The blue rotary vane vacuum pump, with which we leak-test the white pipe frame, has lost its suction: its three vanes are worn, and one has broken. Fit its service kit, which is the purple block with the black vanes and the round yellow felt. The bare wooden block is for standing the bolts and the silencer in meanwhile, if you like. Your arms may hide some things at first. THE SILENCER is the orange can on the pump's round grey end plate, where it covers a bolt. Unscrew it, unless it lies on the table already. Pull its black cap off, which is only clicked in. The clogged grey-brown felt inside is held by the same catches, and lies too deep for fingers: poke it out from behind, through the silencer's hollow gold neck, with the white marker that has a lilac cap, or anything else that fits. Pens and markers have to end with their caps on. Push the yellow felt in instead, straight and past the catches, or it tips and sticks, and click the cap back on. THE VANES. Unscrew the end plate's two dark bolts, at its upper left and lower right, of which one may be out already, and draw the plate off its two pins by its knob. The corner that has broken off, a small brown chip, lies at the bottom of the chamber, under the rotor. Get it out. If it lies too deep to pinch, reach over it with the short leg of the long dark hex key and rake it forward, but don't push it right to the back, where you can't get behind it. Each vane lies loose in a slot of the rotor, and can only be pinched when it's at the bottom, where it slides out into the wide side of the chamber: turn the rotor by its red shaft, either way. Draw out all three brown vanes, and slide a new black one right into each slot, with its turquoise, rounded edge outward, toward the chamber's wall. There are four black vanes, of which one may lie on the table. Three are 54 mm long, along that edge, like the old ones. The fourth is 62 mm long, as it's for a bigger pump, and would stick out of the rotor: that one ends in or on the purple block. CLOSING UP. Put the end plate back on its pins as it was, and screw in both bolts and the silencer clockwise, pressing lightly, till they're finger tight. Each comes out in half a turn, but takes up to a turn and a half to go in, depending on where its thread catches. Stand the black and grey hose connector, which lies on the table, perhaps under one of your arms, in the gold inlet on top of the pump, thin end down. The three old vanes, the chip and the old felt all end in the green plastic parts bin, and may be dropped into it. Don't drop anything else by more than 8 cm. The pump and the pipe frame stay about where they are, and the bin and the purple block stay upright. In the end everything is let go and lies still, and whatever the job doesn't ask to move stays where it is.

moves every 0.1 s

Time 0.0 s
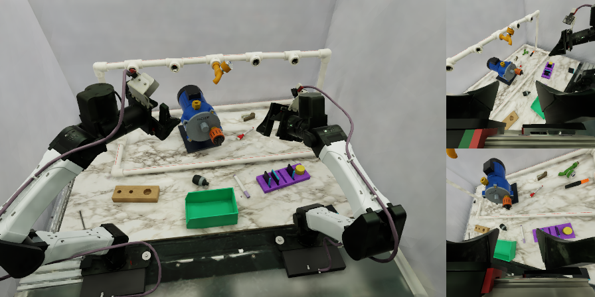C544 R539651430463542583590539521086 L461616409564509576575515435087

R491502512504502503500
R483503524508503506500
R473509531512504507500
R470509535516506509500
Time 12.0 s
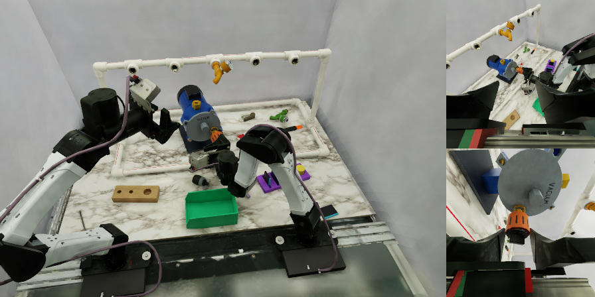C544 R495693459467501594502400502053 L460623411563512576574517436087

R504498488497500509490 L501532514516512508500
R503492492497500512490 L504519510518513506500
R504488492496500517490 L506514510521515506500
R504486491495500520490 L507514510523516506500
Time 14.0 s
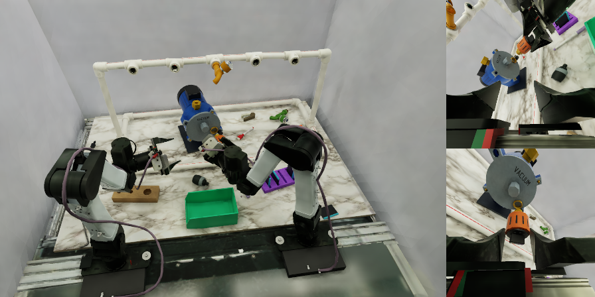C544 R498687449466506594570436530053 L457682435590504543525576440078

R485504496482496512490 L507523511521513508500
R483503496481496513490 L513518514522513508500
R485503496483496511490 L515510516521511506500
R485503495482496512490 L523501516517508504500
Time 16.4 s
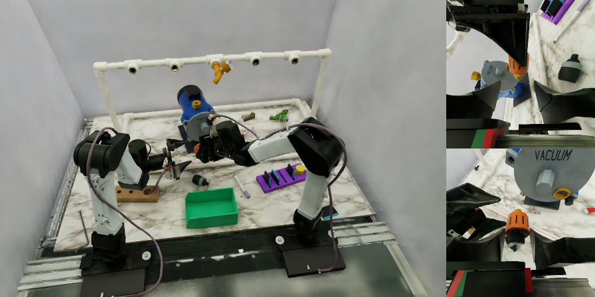C544 R481689443439542568579518559053 L467690443595503532512589456078

R499492501
R499494500
R500497500
hold
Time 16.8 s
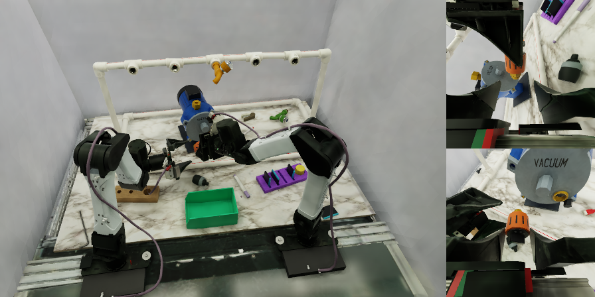C544 R481688444439541568578519559053 L467690443595503532512589456078

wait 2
L503499501
L507497502500500501500
L509497503
L507499502
L505499502499499501500
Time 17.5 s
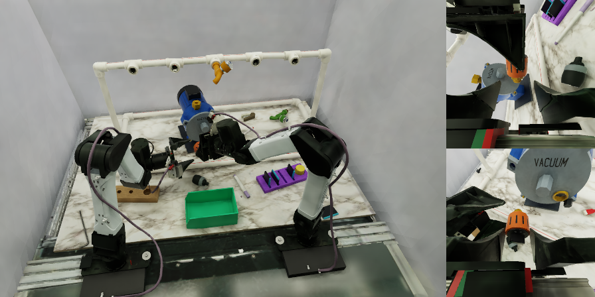C544 R481688443439541568578519559053 L469690443595503531511590457078

L505499502499499502500
L507497502500499502500
L507496502
L504496501
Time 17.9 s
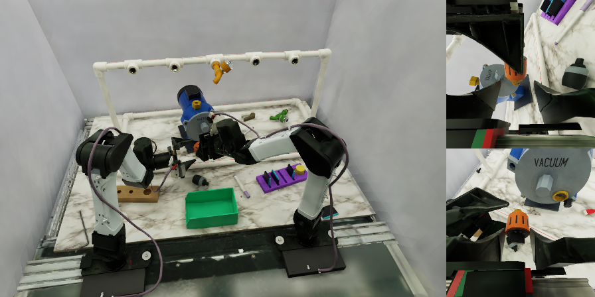C544 R481688443439541568578519559053 L471690444595505532510590457078

L501495501
L500495500
L500494499
L500494499
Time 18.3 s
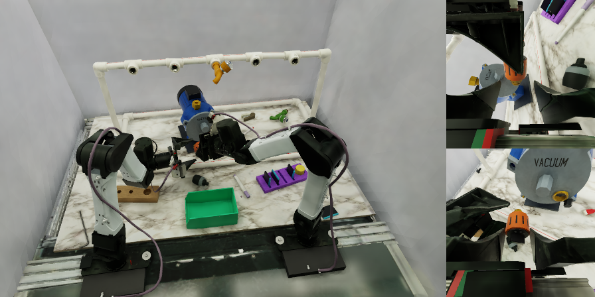C544 R481688443439541568578519559053 L471690444595505532510590457078

L500494499
L500494499
L500494499
L500496499
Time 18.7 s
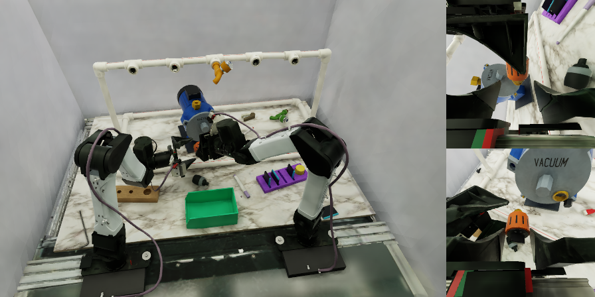C544 R481688443439541568578519559053 L471689445594505533510590457078

hold
hold
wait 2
L507500502
L512501504
